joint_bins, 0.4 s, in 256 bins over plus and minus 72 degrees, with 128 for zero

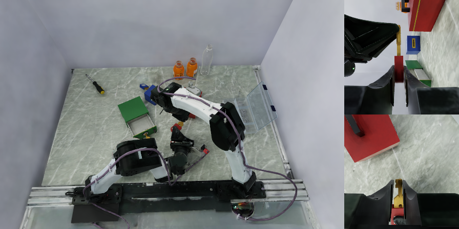R joints 46 122 104 -79 37 89, 322 -83 114, 38 -50 -78, -69 -71 12, 14. L joints -77 130 48 81 -65 86, 260 -37 97, 98 -18 -1, -2 -6 -100, 14. Camera -175 -1 952, 52 -2 -85, -3 -100 0

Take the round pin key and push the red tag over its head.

130 128 128 128 128 128 0 129 130 134 124 129 128 0
